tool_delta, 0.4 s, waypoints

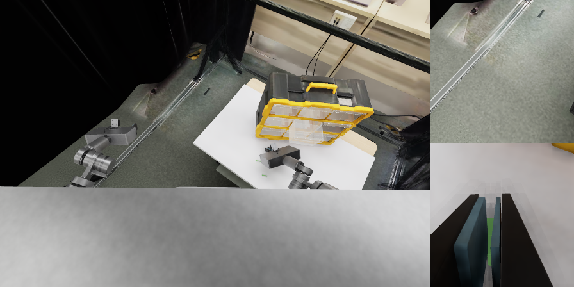R 272 867 365, -20 78 59, 95 0 32, 5. L -392 711 409, 1 67 74, 100 -2 2, 82. Base. Camera 890, 0 91 42, 100 0 0

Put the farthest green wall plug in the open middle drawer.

R514534348486480525496 L500500500500500500500 B500500499
